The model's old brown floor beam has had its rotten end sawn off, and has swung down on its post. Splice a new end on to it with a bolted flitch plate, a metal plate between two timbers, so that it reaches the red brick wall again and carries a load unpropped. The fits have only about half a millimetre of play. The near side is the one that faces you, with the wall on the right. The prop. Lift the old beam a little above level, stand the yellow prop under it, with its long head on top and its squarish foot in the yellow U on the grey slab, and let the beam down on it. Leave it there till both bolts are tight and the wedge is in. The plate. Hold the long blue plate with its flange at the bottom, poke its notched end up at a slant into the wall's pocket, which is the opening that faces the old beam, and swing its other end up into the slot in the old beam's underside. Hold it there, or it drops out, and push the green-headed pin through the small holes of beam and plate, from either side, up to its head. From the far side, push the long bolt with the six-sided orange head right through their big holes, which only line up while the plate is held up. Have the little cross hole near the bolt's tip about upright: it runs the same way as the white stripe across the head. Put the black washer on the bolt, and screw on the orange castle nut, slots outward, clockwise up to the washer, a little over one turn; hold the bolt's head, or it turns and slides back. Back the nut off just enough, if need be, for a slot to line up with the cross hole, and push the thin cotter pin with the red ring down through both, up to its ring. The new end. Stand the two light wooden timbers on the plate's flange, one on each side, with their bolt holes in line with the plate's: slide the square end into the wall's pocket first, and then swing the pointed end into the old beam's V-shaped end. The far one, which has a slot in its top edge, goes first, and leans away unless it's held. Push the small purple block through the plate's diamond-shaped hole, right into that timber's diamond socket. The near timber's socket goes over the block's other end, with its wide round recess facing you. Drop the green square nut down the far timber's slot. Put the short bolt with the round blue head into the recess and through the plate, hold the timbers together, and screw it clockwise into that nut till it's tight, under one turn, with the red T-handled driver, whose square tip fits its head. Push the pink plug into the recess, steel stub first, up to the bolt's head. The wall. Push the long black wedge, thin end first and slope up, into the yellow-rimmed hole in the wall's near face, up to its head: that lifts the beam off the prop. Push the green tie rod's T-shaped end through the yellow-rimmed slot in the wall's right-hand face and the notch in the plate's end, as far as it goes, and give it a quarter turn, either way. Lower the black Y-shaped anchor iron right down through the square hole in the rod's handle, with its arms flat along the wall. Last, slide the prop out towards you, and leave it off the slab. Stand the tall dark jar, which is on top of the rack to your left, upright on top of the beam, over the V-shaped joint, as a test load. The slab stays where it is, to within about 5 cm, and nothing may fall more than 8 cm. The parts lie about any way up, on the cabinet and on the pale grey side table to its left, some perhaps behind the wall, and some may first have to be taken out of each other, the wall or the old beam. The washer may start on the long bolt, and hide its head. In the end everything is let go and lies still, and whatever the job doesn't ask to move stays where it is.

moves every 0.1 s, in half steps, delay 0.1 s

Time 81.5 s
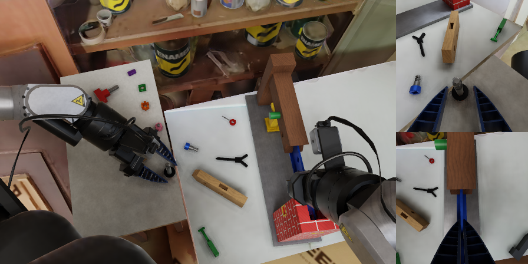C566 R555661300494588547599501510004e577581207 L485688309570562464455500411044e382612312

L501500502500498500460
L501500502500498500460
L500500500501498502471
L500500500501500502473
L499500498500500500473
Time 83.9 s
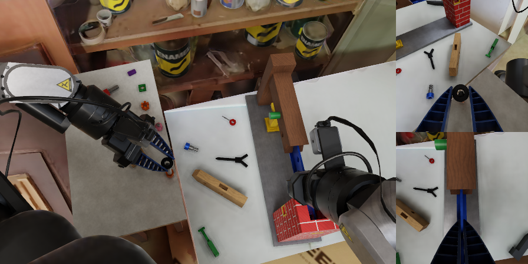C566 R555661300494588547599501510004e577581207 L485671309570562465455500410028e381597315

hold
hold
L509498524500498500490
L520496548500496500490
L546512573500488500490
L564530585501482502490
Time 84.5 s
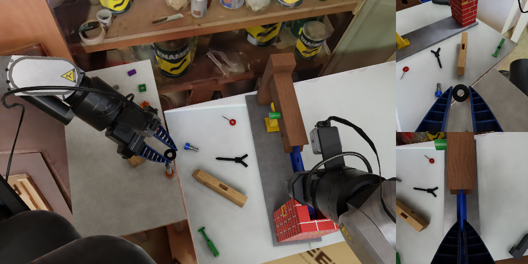C566 R555661300494588547599501510004e577581207 L489672318571563468460499408028e385601317

L574534587503484501490
L573534585503484501490
L558540566503488501490
L541546545
L524548528
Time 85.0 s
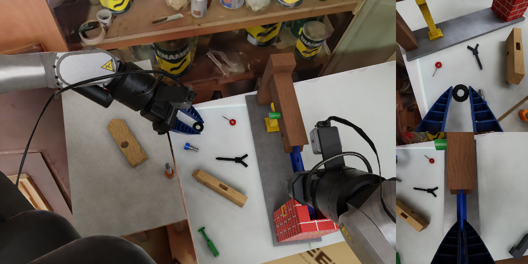C566 R555661300494588547599501510004e577581207 L504683338573564478472500404028e397614323

L518546520
L509534509
L503522501
L502510499
L501504497
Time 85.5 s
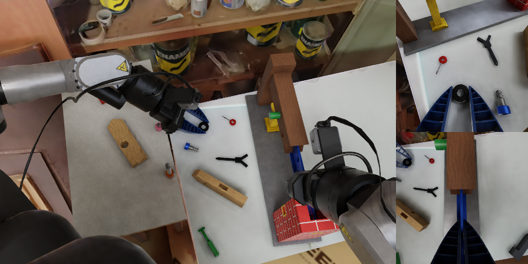C566 R555661300494588547599501510004e577581207 L506690340574564479472500404028e402621323

hold
hold
L500500500500500500514
L500500500500500500513
L500500500500500500511
hold
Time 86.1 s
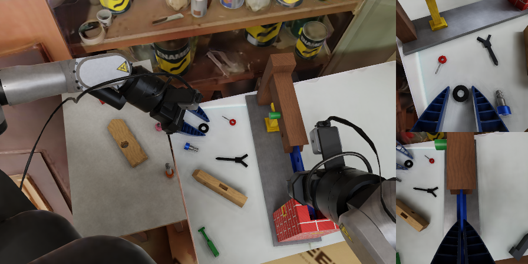C566 R555661300494588547599501510004e577581207 L506690340574564479472500404039e402621323

hold
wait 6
L488482503
L475464507
R501506502507500501497 L459458506
R501512502512500501497 L451460499
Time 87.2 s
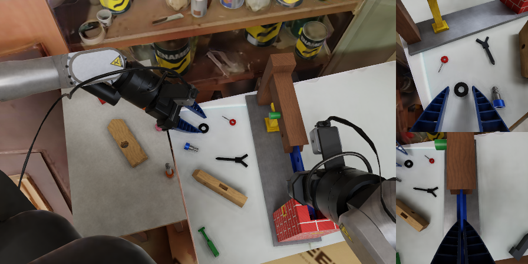C566 R555661300494587549599501510004e577581206 L502684341574564479472500404039e397617322

R500510500507500501519 L430472478496506497500
R500504500503500501519 L412480460496510495500
R502506495500502500513 L424472437493512494492
R503508492 L445454417494518492492
R504490480 L461468408497516495494
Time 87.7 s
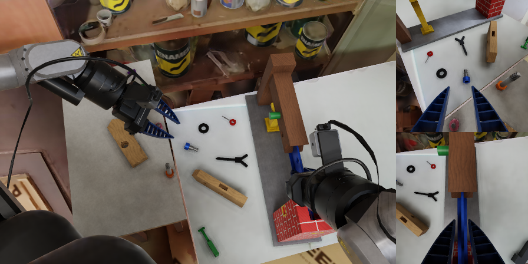C566 R554661301494584553599501511021e578581203 L485675328575558468462499408033e384608316

R508472470 L465488408499512498500
R510464469 L473498424499508498500
R509468472 L480502448
R507484481 L490502474
R505500491 L497502493
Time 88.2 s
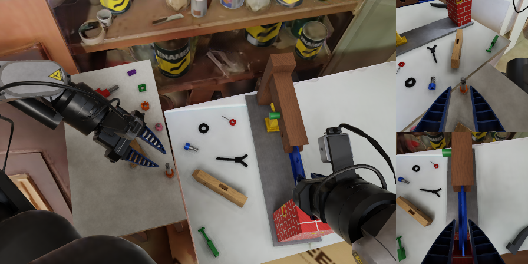C566 R555652296494584554599501510021e578578198 L479673312573557464456499410032e377602310

R503508492
R503508492
R505508491
R505508491
R506508493
R503508492
R503508492
R504508494
R506508493
R506508493
R504508494
R504508494
R506508493
R506508493
R504508494
R504508494
R506508493
R506508493
R504508494
R504508494
R504508494
R504508494
R504508494
R504506494
R503504496
R501504497
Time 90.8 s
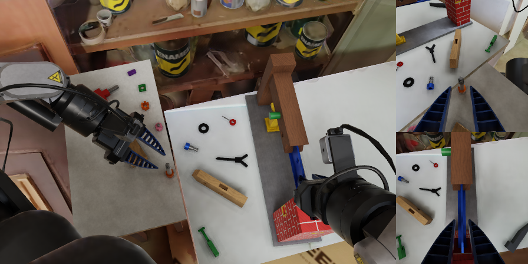C566 R555653296494585553599501510021e578577198 L479673312574557464456499410031e377603310

R501502497
R501502497 L511518495
R501502497 L521536488
R501502497 L524532486
L521522488
L518514491
L516512492
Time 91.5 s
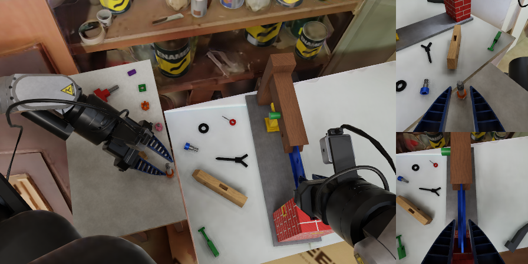C566 R555653296494585553599501510022e578577198 L484681310573558464456500410031e380607311

L511506495
L503500496
L502498499500498500469
L502500499500498500469
L499500498500500500483
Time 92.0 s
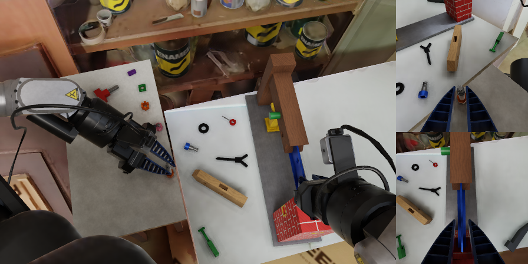C566 R555653295494585553599501510022e578577198 L486681309574558465457500410011e380609312

L498500496500500500490
L498500496500500500490
L499500498498500501490
hold
hold
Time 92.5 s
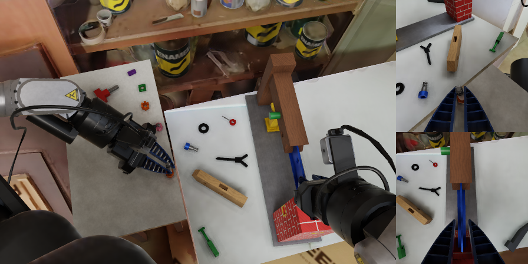C566 R555653295494585553599501510022e578577196 L486681309574558465457500410011e380608312

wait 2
R499480498508506516500
R498460496516510534500
R505446497523516544500
R506440495525520548500
R507446492525522548500
